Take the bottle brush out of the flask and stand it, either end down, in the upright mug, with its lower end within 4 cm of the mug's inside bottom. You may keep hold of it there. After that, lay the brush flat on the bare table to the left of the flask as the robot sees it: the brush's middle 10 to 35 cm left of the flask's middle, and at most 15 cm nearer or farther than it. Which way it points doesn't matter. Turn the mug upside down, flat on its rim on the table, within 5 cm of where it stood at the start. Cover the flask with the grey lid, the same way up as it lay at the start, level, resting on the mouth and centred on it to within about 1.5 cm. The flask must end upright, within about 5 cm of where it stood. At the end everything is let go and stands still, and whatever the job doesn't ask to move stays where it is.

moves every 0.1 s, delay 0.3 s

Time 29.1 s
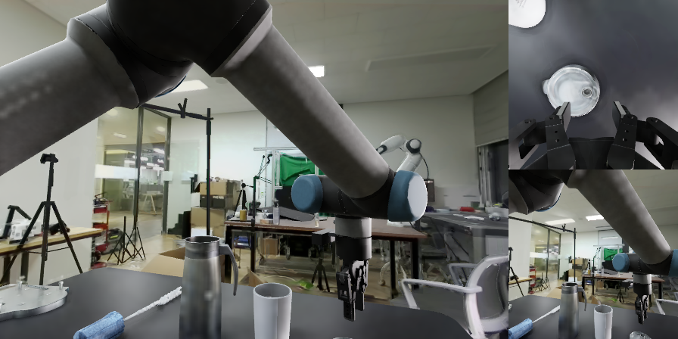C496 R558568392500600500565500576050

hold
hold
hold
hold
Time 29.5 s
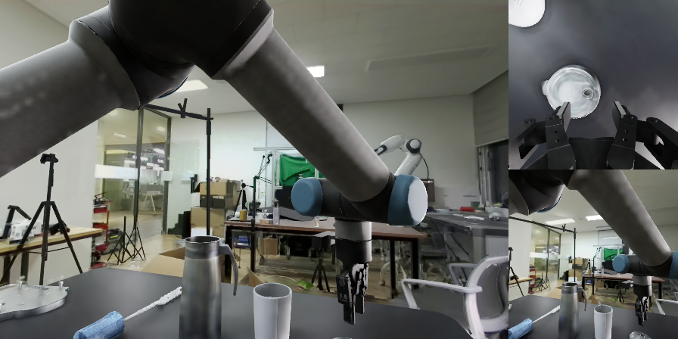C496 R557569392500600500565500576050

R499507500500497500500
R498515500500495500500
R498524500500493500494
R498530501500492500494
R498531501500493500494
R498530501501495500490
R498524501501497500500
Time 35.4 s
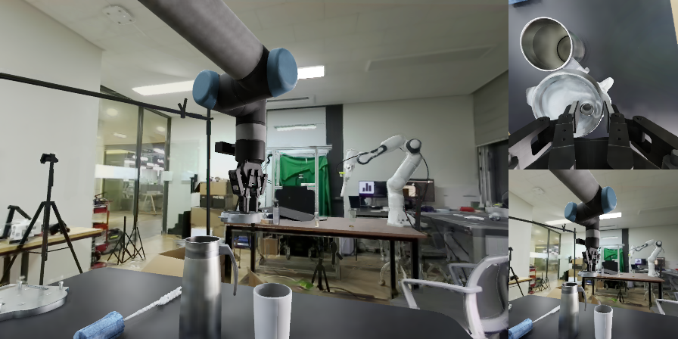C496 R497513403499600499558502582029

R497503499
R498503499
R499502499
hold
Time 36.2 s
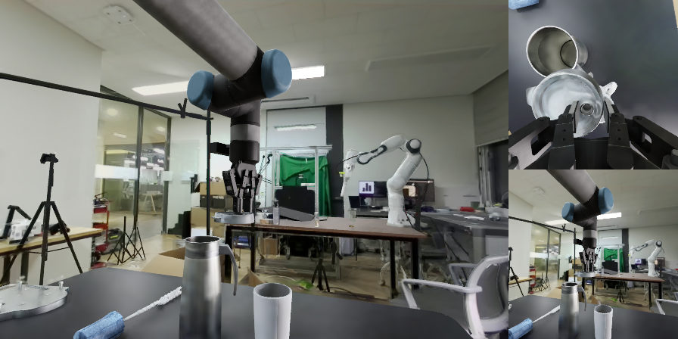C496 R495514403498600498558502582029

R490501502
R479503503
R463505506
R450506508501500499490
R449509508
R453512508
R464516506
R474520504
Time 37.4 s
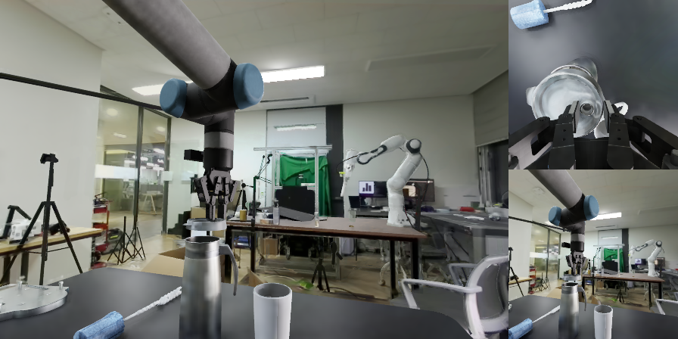C496 R478519405499600499558502582029

R499509501500500500521
R499506501500500500521
R500504501500500500521
R500503501500500500521
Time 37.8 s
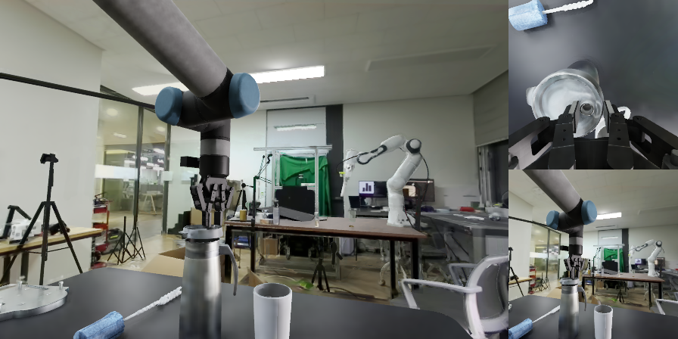C496 R477523405499600499558501582029

R500503501500500500518
R500502501
hold
hold
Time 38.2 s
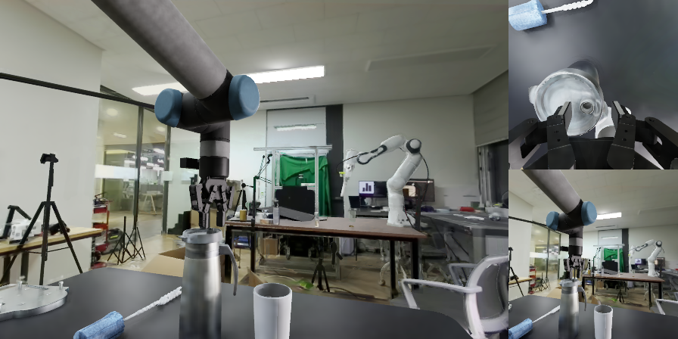C496 R477523406499600499558501582050

hold
hold
hold
hold
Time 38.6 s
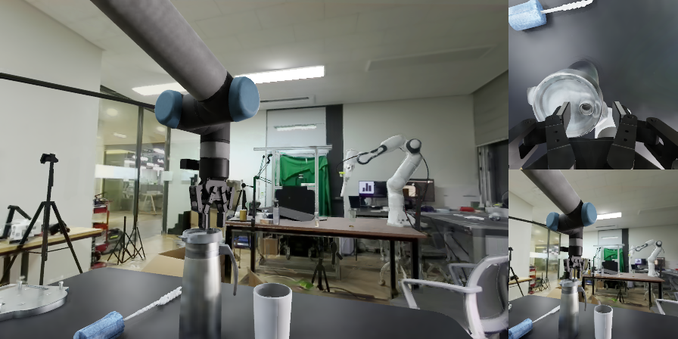C496 R477524406499600499558501582050

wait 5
R500487500
R500476500
R510468497501499502535
R519463494503499503535
R540475487506499508535
R557488481509499511535
R577503474512498516523
R592514469515498519508
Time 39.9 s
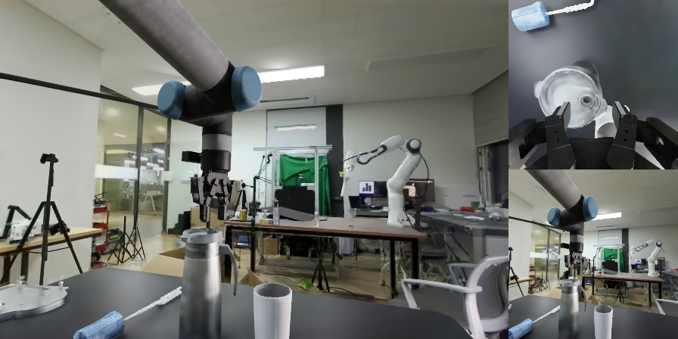C496 R479517405497600500557502582062

R600528465517498523500
R603538463520498526500
R597554462522499530500
R589566462524499534500
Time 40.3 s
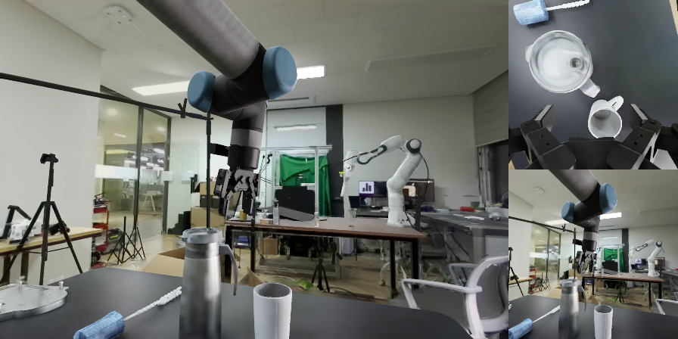C496 R500520398480597511555502583085

R577580464526499537500
R567590465528499540500
R550596473529500542500
R536598480530501545500
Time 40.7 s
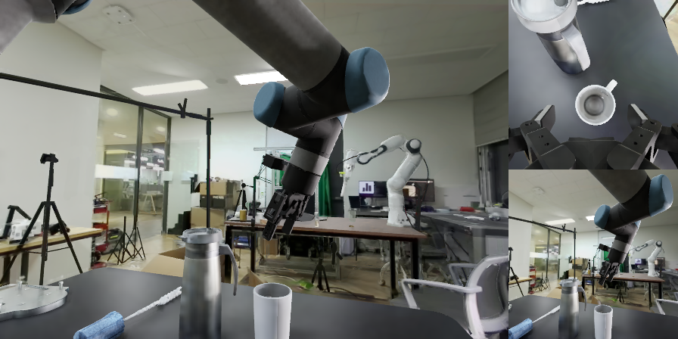C496 R521534389454584527553502585085

R516592491530501545500
R501586500530502545500
R493570505525502538500
R489557508521502532500
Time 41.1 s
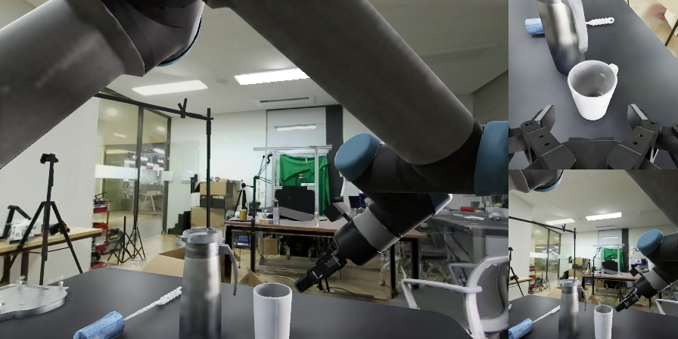C496 R530555384430558542552501585085

R492538506514502522500
R495524504509501513500
R498514502505501507500
R500507500502501503500
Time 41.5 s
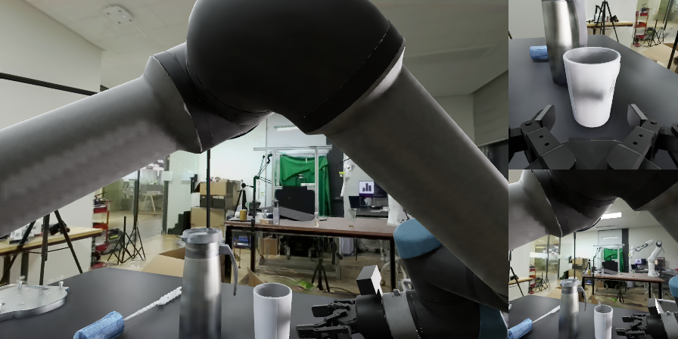C496 R528571386417523551553500585085

R501504500
R501503499
R501502499
hold
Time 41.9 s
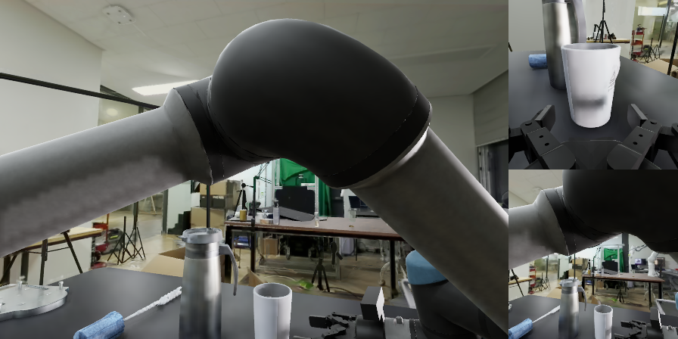C496 R527574387417518552553500585085

hold
hold
hold
hold
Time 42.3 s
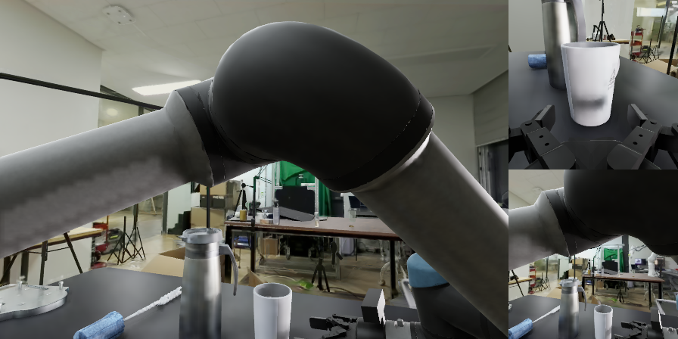C496 R528574386417518553554500584085

hold
R490501505502499503500
R480503511503499505500
R471505517504499507500
R464506522505500508500
R461506524504500507500
R459505525503500506500
R461504523502500504500
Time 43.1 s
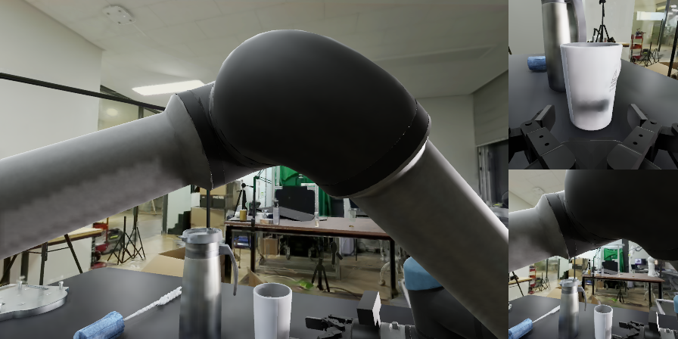C496 R523575389416513553553500585085

R464503522502500503500
R473502516
R482500511
R489499507
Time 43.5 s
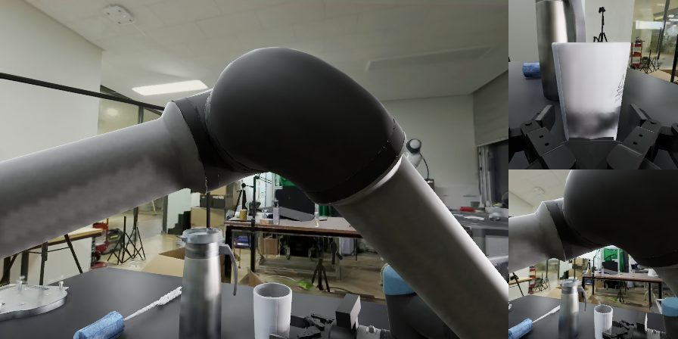C496 R513577395416508553554501584085

R494498504
R497497503500499500460
R498497502500499499460
R499497501500500499460
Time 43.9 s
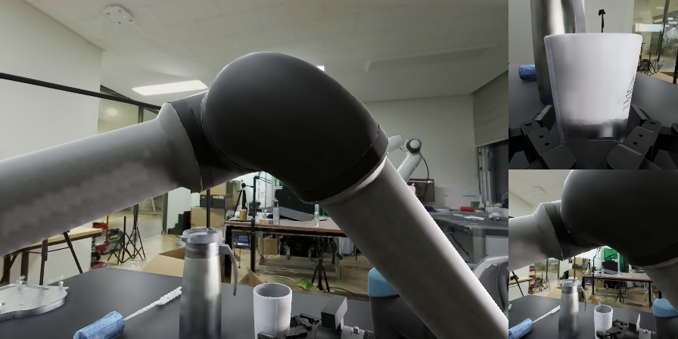C496 R510577396416506553554500584085

R500498501
R501499500500500500460
R501500500500500500460
R501500500500500500460
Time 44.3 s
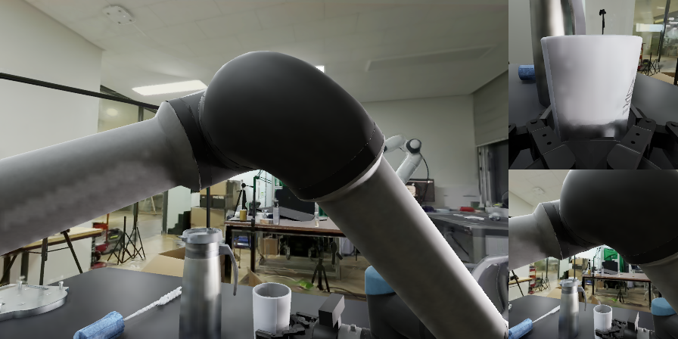C496 R509576397416507553553500585077

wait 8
R504492496493500505490
R509483494487501509490
R514471490474502517490
R519460488464503523490
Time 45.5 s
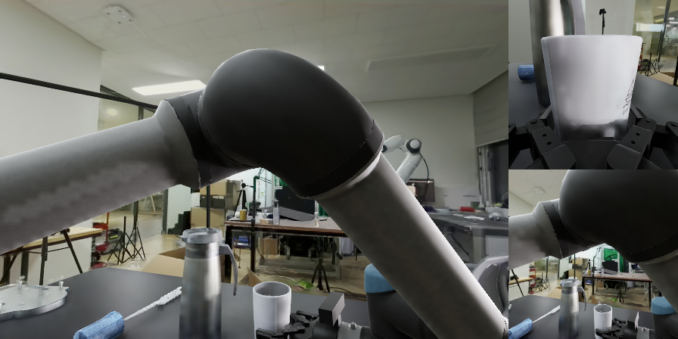C496 R510576397416507553553500585077

R516461490452504530490
R512464493443505536490
R507470497437505539490
R503474499434506542490
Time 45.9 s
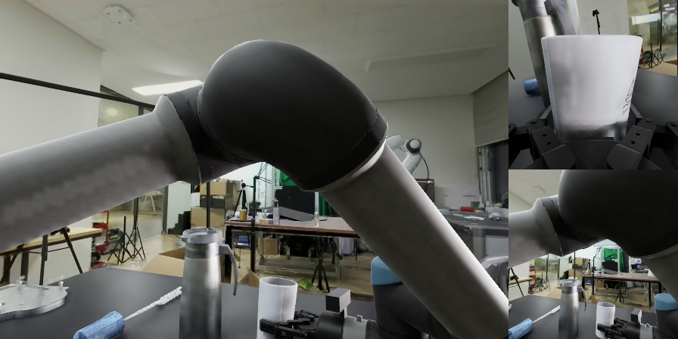C496 R513570395415506553552527581077

R501478500432506543490
R500482501432506543490
R500486501431506543490
R499490501431505543490
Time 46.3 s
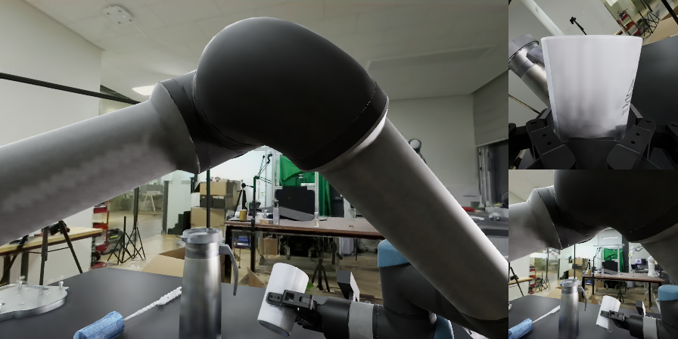C496 R514563394415506553537578550077

R499492501431505544490
R498494502431505544490
R496495503431505544490
R494496504431505543490
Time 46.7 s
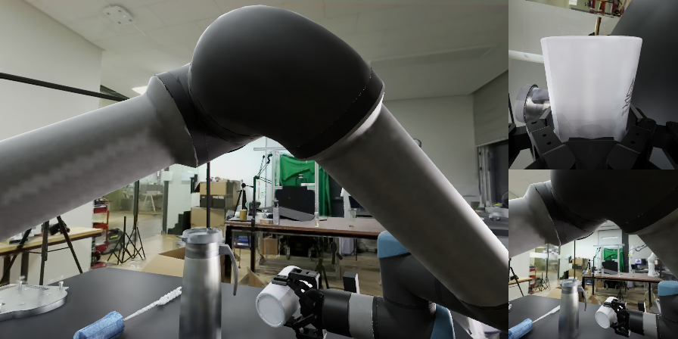C496 R514561394415506553505600495077

R492498506432505543490
R489499508432505543490
R489500508437505540490
R489501508442505537490
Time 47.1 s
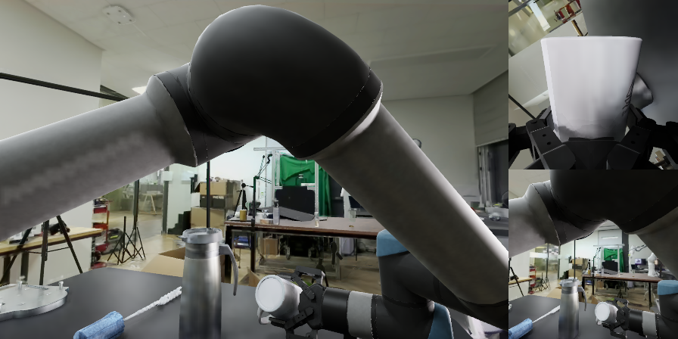C496 R513560395415506553470576443077

R490501507453504529490
R492500506463503523490
R494500504475502515490
R496499503485501509490
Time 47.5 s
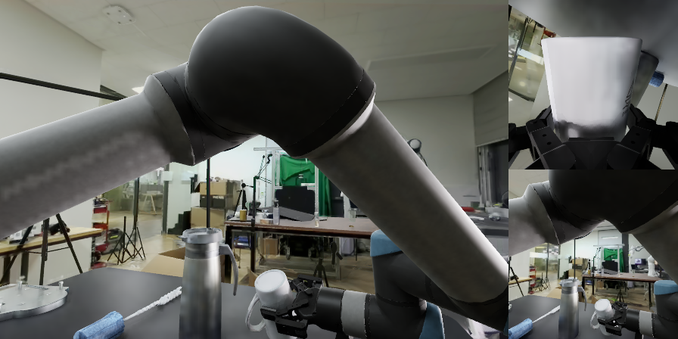C496 R511561397416506553449520416077

R497499502492501505490
R498498501496500502490
R498498501
R498498501
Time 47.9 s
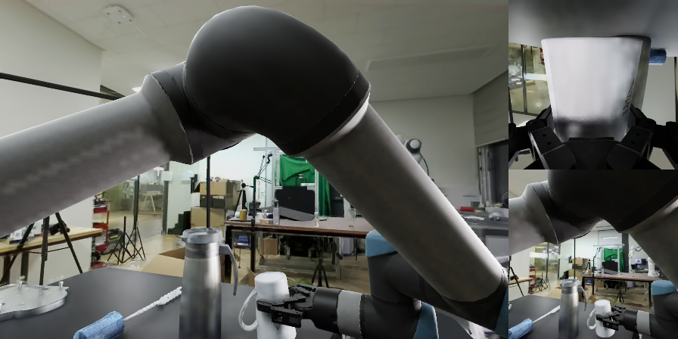C496 R510561397416506553447501415077

R498498501
hold
hold
hold
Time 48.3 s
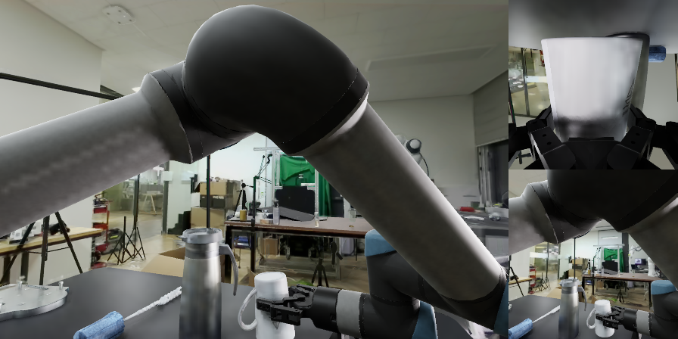C496 R509561398415506553447499415077

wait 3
R498505500
R494510501
R493513501
R493515501
R494516501
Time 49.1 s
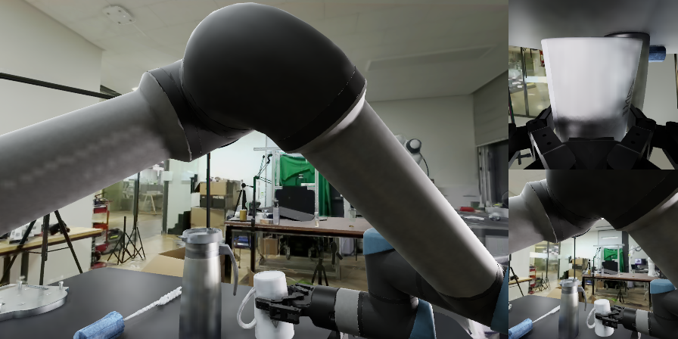C496 R509561398415506553447500415077

R496517500
R497514500
R498511500
R499508500500500501514
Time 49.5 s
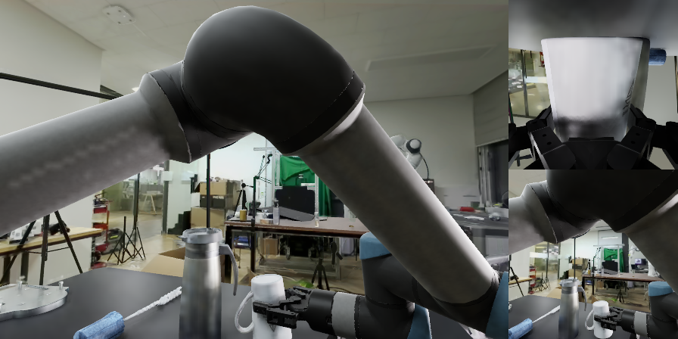C496 R508563398415507553447500415077

R499506500500500501507
R499504500500500501507
R500502500500500501507
R500500500500500500507
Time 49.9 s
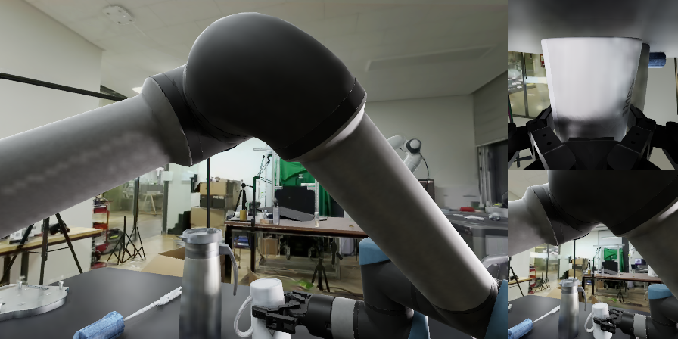C496 R507565398415506553447500415077

hold
hold
hold
hold
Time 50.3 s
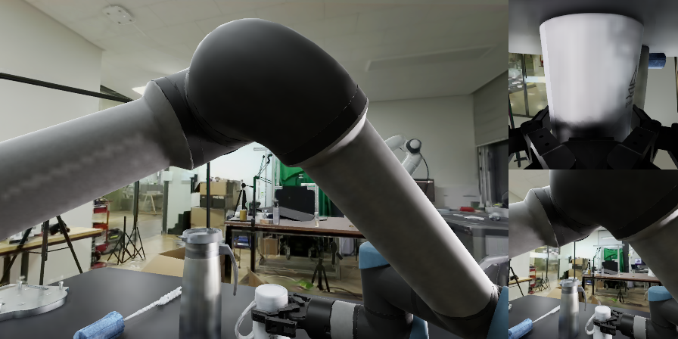C496 R507566398415506553447500415085

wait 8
R508500495
R517499489
R530497481
R540495475
R547488470
R551480468
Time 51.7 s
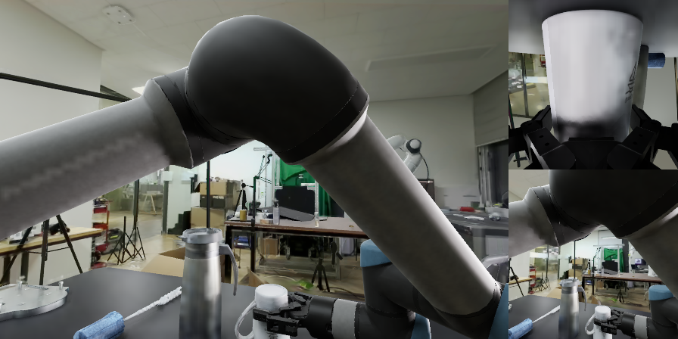C496 R510565396415506553447500415085

R549470469
R546463470
R538464475
R530468480
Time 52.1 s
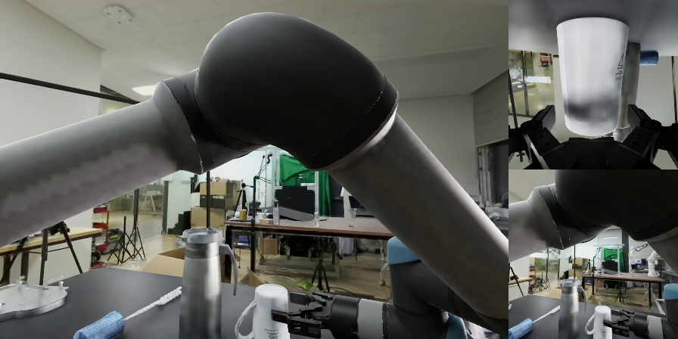C496 R521560389415507553447500415085

R521477486
R514485491
R509491495
R505495497
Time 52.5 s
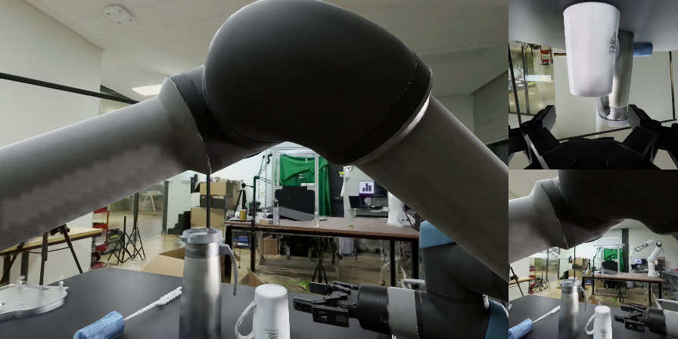C496 R528553385415506553447500415085

R504497498
R503498499
R502499499
hold
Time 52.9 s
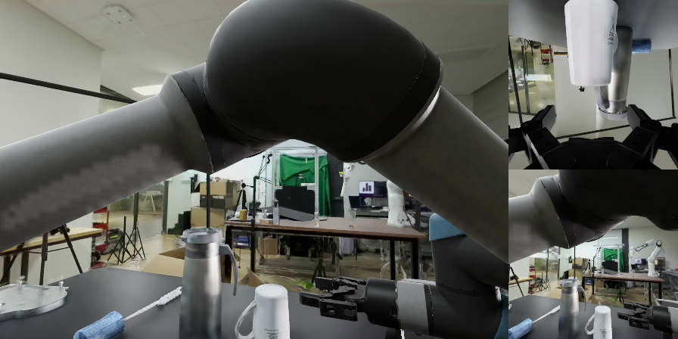C496 R530551384415506553447500415085

hold
hold
hold
hold
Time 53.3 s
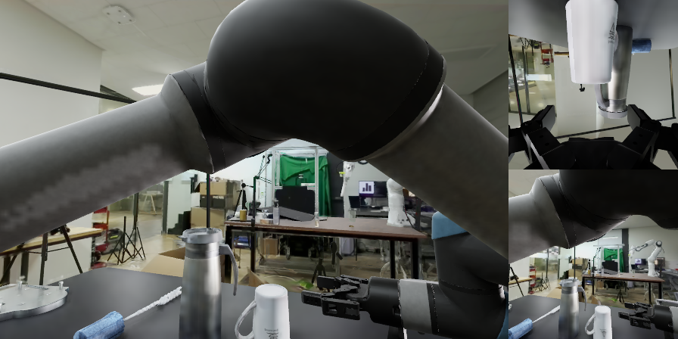C496 R531551383415506553447500415085

hold
hold
hold
hold
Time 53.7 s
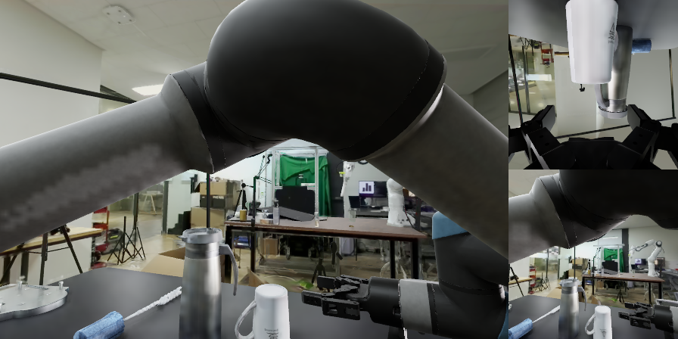C496 R531551383415506553447500415085

hold
hold
hold
hold
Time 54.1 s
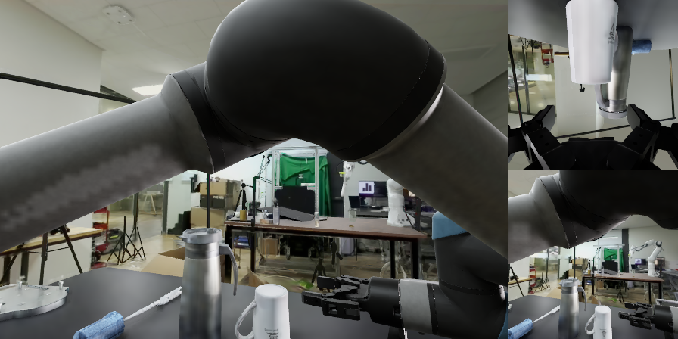C496 R531551383415506553447500415085

hold
hold
hold
hold
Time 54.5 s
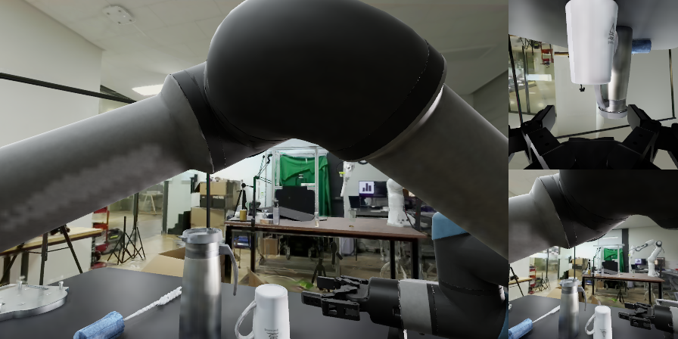C496 R531551383415506553447500415085

done
